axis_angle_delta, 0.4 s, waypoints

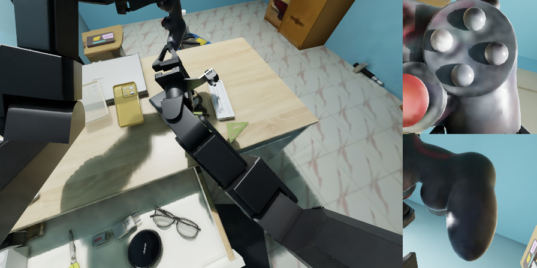R 596 99 171, 97 13 21, 24 -28 -93, 71. L 652 116 301, 6 -99 -10, 26 -8 96, 39. Base. Camera 220 26 423, 50 0 -87, 1 -100 0

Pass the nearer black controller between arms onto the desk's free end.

right position: 2.7 0.8 0.8; rotation: 0.98 0.16 -0.08 1.6; gripper: 7.2
left position: 0.0 0.0 0.0; rotation: 0.74 0.14 0.66 0.9; gripper: 0.8
base: 0.0 0.0 0.0
